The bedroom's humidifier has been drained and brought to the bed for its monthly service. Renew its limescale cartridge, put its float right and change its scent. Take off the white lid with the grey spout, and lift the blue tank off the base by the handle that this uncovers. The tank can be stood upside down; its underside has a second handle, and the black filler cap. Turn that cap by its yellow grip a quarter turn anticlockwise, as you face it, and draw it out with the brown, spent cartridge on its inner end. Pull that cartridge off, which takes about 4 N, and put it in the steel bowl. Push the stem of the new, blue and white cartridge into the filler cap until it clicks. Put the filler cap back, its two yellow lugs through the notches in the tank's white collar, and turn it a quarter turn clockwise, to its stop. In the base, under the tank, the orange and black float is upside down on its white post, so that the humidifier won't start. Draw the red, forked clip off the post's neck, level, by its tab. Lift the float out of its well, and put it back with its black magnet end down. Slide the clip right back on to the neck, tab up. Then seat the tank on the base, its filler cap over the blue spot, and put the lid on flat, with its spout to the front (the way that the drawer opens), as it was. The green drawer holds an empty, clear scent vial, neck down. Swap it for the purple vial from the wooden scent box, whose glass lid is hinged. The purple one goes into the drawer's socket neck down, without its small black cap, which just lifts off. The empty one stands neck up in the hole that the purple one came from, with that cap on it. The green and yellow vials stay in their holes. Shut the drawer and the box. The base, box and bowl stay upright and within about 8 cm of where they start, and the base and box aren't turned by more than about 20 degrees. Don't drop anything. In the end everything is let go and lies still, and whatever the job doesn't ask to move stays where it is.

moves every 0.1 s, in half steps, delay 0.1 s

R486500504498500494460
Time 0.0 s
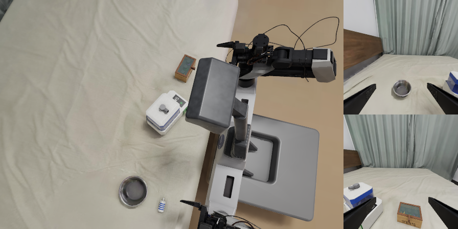C573 R546691378408531523524498597095 L503691217407528525525496597094

R472504505497500488460
R436514516493500475469
R407522523490500465489
R383536526486500450500
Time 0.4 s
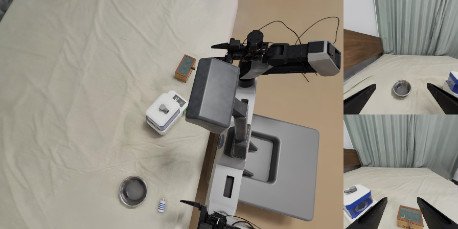C573 R539689380409535524524498597052 L503691217407528525525496597094

R363540523482500443500
R351544485476504434500
R348548453472510427500
R366550398470512427500
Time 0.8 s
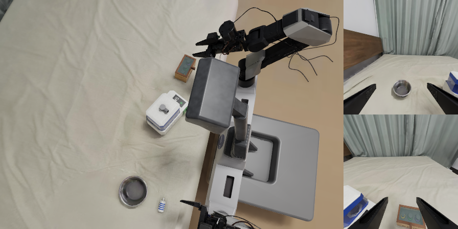C573 R521691384423559524530501595051 L503691217407528525525496597094

R389548360471514431500
R413546335474514437500
R429542331478514442500
R441540338478512444500
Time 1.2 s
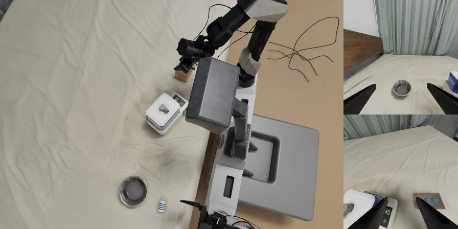C573 R503696365452586518547508588051 L503691217407528525525496597094

R449540350479514448500
R453538368481514453500
R457538379482514455500
R465542404486512464500
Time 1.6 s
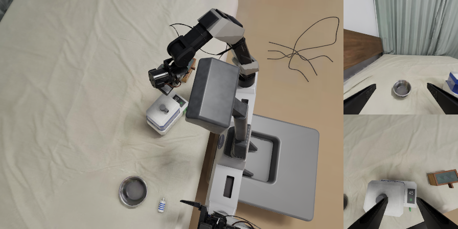C573 R494699341480598507559506581051 L503691217407528525525496597094

R474548420490510472500
R487548452497506480500
R494546479499502490500
R502530493500500494500
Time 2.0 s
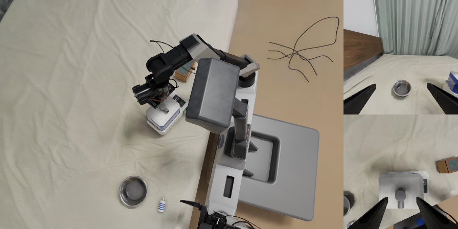C573 R488705327498600500566502575051 L503691217407528525525496597094

R504512499
R502504499
R504504499
R504504499
R504504499
hold
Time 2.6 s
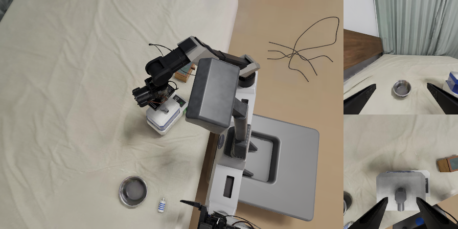C573 R488708326499600500566501575051 L503691217407528525525496597094

hold
R502514493502496499500
R505524486502494499500
R504534491
R501538498
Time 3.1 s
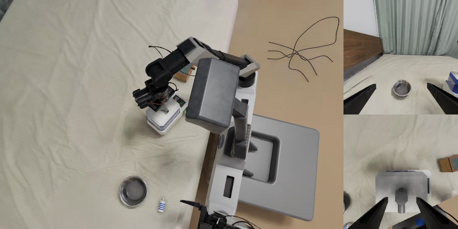C573 R488710325499600500565500576051 L503691217407528525525496597094

R502530501
R501522502
R500510500500500500481
R498502501500500500481
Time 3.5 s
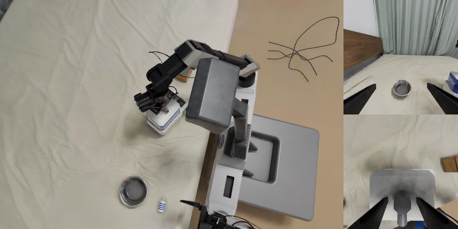C573 R489716325500600501564499577047 L503691217407528525525496597094

R498498501500500500490
hold
hold
hold
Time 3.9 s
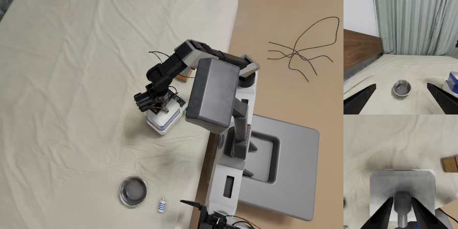C573 R488716325500600500564500577033 L503691217407528525525496597094

R500500500500500500483
R500500500500500500483
R500500500500500500490
R500500500500500500490
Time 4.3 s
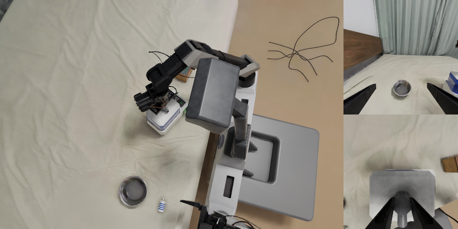C573 R488716325500600500564500577026 L503691217407528525525496597094

R500500500498500501490
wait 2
R501488498
R503474497502500499490
R502462499
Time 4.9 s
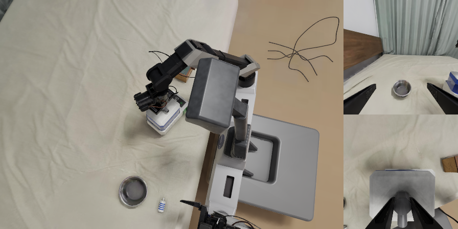C573 R488716325500600500564500577026 L503691217407528525525496597094

R498456501
R492468517
R488480532
R481490567
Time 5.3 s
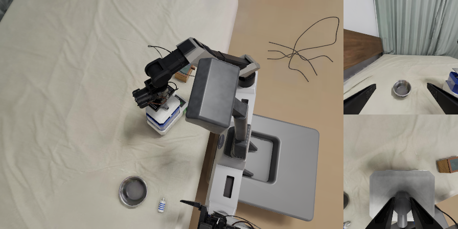C573 R488709327501600501564499577026 L503691217407528525525496597094

R476494596
R471494622499506502490
R470494633499506502490
R467500638501506502490
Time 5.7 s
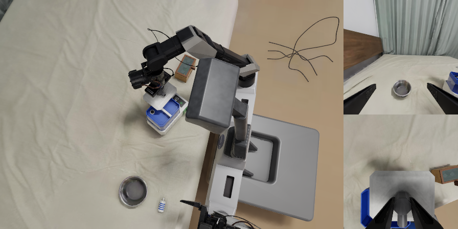C573 R484709345502600500562499578026 L503691217407528525525496597094

R469508635
R475546604
R484580579
R497614536
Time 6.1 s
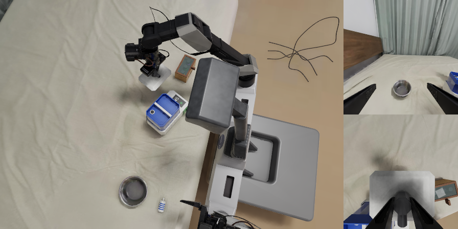C573 R478714367499600500564500577026 L503691217407528525525496597094

R504630514
R509632502
R508630500
R508612500
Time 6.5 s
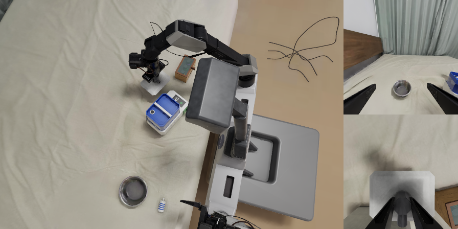C573 R477735370499600501564500576026 L503691217407528525525496597094

R506594500
R504566499
R502546499
R502528499
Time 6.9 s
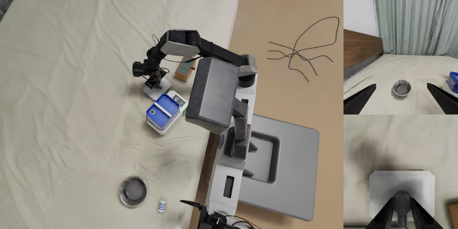C573 R478754370501600501565499576026 L503691217407528525525496597094

R500516500
R498508501
hold
hold
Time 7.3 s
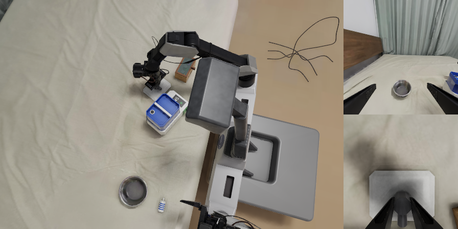C573 R478756370500600501564499576026 L503691217407528525525496597094

hold
R502504499
hold
R500502500500500500520
R500502500500500500520
R502502499500500500514
hold
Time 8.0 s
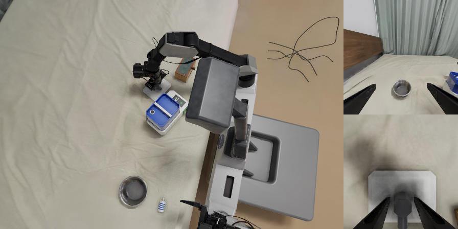C573 R478757370500600501564499576044 L503691217407528525525496597094

R500496500
R500496500
hold
hold
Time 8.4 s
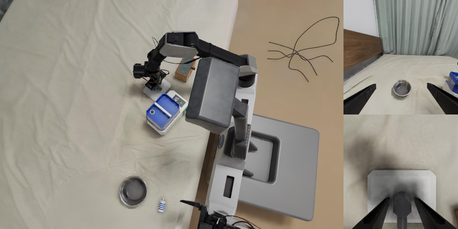C573 R478758370500600500564499576044 L503691217407528525525496597094

hold
R498478499
R497458497
R493416496
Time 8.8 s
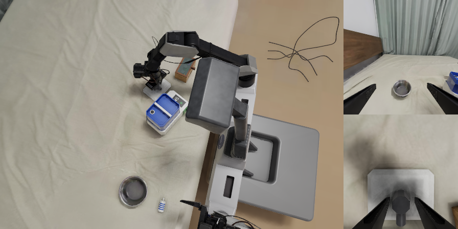C573 R479756371502600500564499577044 L503691217407528525525496597094

R491388496
R490364494
R491356496
R495356483
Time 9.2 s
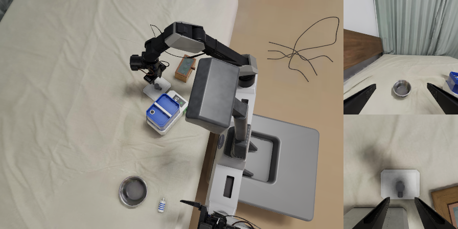C573 R479735371503600500564498576044 L503691217407528525525496597094

R500360469
R509388427
R516416398
R526460368501494502491
